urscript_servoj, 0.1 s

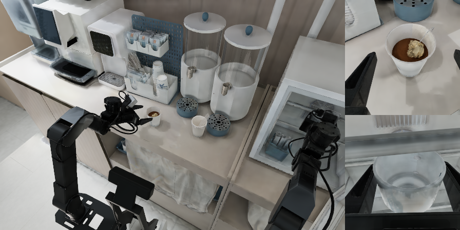R joints -12 124 -102 -18 0 -1, 591 -447 273, 98 -18 -6, -18 -98 0, 73. L joints -1 113 -51 -40 -28 10, 472 248 109, 81 -48 -34, -51 -86 0, 90. Camera -127 -186 880, 61 29 -73, 43 -90 -1
servoj([-0.2026, 2.1653, -1.7794, -0.3222, 0.0032, -0.0102]) # right
rq_move(71) # right
servoj([-0.0193, 1.9760, -0.8884, -0.6923, -0.4955, 0.1807]) # left
rq_move(27) # left

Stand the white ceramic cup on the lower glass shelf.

servoj([-0.2111, 2.3233, -2.0966, -0.1801, 0.0076, -0.0100]) # right
rq_move(90) # right
servoj([-0.0180, 1.9821, -0.8852, -0.7016, -0.4936, 0.1789]) # left
rq_move(30) # left
